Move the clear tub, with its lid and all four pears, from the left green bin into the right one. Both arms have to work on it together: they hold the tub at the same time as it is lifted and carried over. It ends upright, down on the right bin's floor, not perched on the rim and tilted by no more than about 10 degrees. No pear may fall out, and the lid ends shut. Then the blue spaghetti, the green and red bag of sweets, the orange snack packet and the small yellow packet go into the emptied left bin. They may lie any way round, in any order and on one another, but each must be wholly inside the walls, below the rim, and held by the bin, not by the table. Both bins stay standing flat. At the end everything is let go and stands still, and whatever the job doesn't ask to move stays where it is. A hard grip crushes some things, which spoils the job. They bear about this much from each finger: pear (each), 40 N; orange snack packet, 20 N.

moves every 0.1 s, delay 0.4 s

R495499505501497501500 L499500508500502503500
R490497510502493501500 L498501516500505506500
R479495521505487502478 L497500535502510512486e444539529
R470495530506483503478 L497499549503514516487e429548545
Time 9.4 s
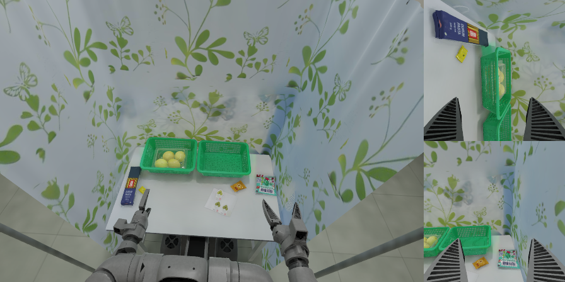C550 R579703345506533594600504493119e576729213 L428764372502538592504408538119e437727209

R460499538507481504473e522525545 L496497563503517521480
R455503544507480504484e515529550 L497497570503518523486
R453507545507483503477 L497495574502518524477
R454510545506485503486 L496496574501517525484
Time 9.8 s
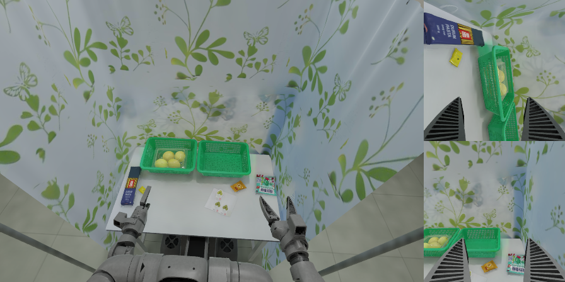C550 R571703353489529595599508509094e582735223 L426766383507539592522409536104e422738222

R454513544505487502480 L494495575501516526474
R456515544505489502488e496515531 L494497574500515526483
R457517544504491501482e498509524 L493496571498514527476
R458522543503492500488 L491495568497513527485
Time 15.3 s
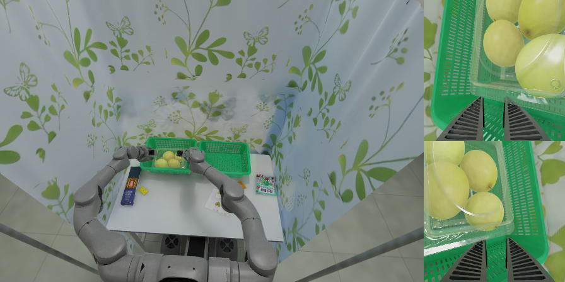C550 R472795470481577561513441579035e530718346 L411798469515581556509555417035e388694343

R484489495 L515490499
R485485496500497501500 L515486500
R485486496500497502500 L515488501
R486489497501498502500 L515490501e499502498
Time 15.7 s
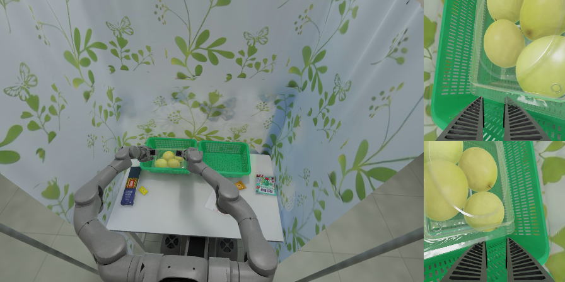C550 R471796470483578561513441579035e526718345 L411798469513582556510555417036e388694343

R486493497 L515493501e499503499
R485495496500498502500 L515500499
R484496496499498503500 L514501499
R484496496500498503500 L514500500
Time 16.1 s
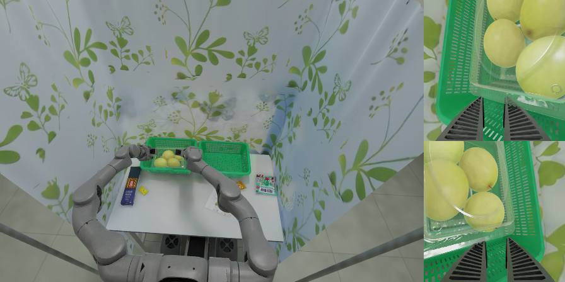C550 R471793470484578561512441579035e527716346 L411794469513582556510555417036e387693342

R484495496500498503500 L514500500
R485496496500498502500 L515500500
R485497496499498502500 L515500500
R485497496499498502500 L515500500
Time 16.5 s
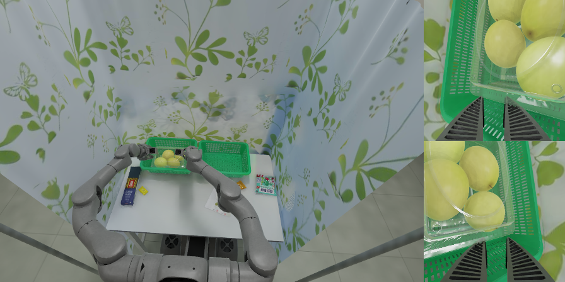C550 R471792470484578561513440579035e527716346 L412793469513582556510555417036e386694342

R484496496500497503500 L514499500
R484496496500497503500e502500501 L514499500
R485496496500498502500 L514500500
R484497496500498502500 L514500499
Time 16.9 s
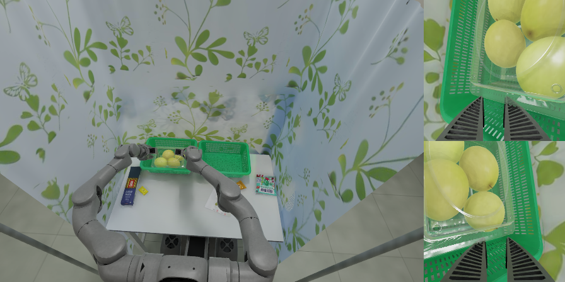C550 R471792470484578561513441579035e527716346 L412794469513582556510555417036e386694342

R484497496500498503500 L514499500
R485492496500498503500 L515495500
R485487496500498502500 L515490500
R485477496500498502500 L515479500
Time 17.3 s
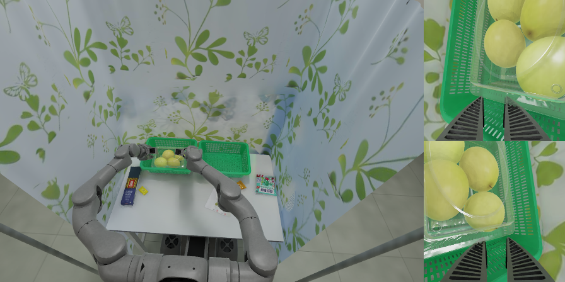C550 R471792470484578561513441580035e527716346 L412794469513582556510555417036e386693342

R485469496500498503500 L514470501
R488462497500498503500 L518462502
R492459497500498503500 L521459502
R500459498500498503500 L530459503501502498500
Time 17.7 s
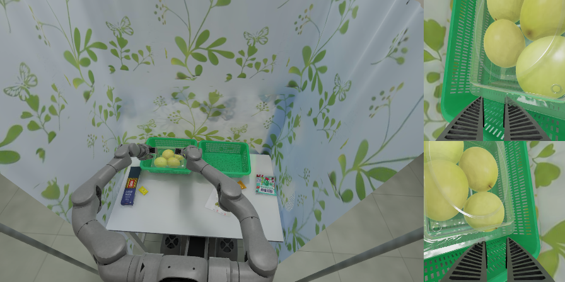C550 R471790470484578561512440579035e528715347 L411792469513582556510555417036e386693342

R508461497500498503500 L537461503501502498500
R519467497 L549467504501503498500
R527472497499499502500 L557471505501504498500
R536480497 L566478505501504498500
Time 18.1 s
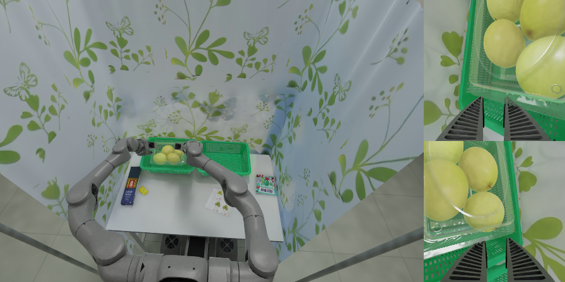C550 R473777470484578561512440579035e535710350 L413779468512582556510555417036e384688341

R540484498499500503500 L570483505501504498500
R545491497499500503500 L575490503500504498500
R546494496 L576494502500504498500e529507522
R547496497 L577496502500504498500e533508522
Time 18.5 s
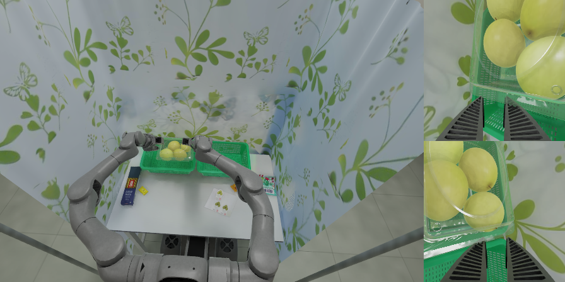C550 R486766470484577561513440579035e550706353 L427769469513582556510555417036e387684343

R547497497499499503500 L577500501499504498500
R545499496 L576500500499504498500
R545500496 L576498501500504498500
R544503496500498502500 L574500501500504499500
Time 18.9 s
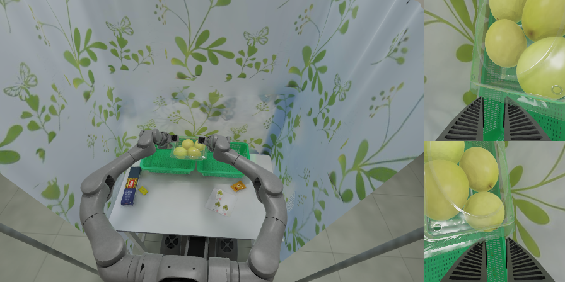C550 R513763470486577562515440579035e571704350 L453765471514581556509556417036e399685351

R542505497e527509482 L572502501500503499500
R537511497499499502500e521512483 L567507501501503498500
R533520495499499502500 L563513500501504498500
R523528495499498503500 L554524497499503499500
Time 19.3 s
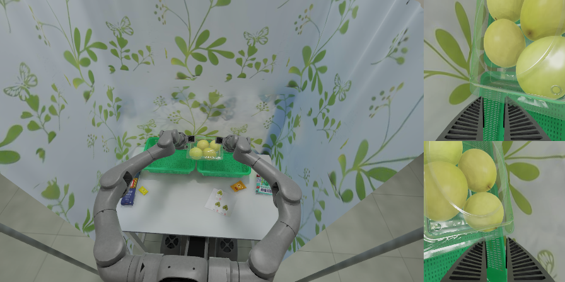C550 R534763469486577562516440578035e584704344 L474767471515582555507555417036e412686357

R517530497499498503500 L549528497499503499500
R507534497499498502500 L538532496500503498500
R498536497499498502500 L530534496500504498500
R490537496499497503500 L521536495499503498500
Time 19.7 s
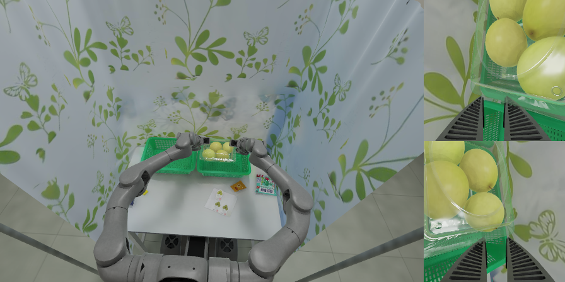C550 R555770468487577562517440578035e593708336 L495772472515582556507555417036e430689360

R486536496499497503500 L517534495
R484532495499497502500 L514529495
R483527496499497502500 L514524495
R483519497500497502500e492514499 L514517496
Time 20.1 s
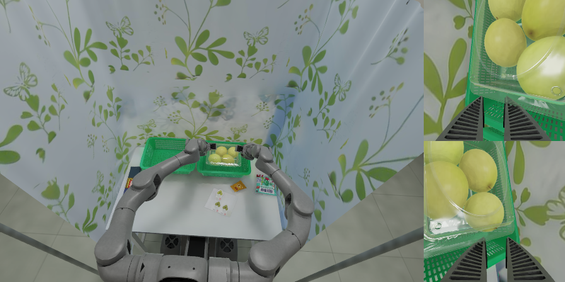C550 R562781469488577562518440578035e595712333 L502784472516581556506556417036e439694360

R483515497500498502500e493513498 L514513496
R483513496499498503500 L513509497
R484509497499498503500 L514507497
R484504498500498503500 L514504497
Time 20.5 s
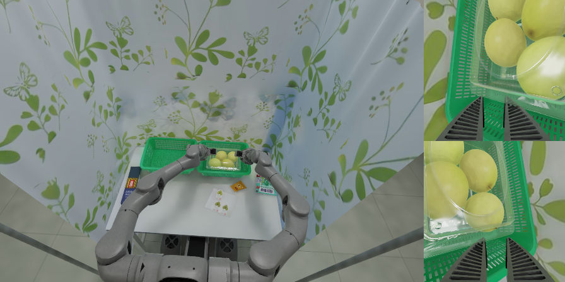C550 R562792468488577562517440578035e593717333 L503795471516582555506555417036e443698359

R483502498500497503500 L514504495
R483502498500497503500 L513504495
R483502497500497503500 L513503495
R483501497499498502500 L513503494
